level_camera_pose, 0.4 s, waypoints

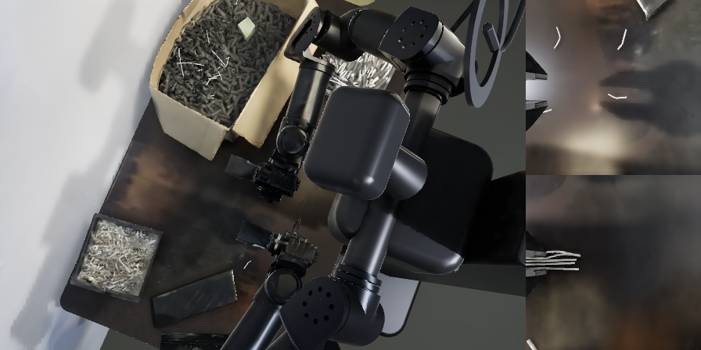R 30 1335 180, 0 100 0, 38 0 93, 11. L 64 1272 16, -1 100 0, 36 0 93, 21. Camera 1356, 0 99 17, 100 0 0
R508834295500600500538500593011 L516818254499600500536500593021

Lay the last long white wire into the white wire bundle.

R513828302500600500553500585019 L516818254500600500536500593022
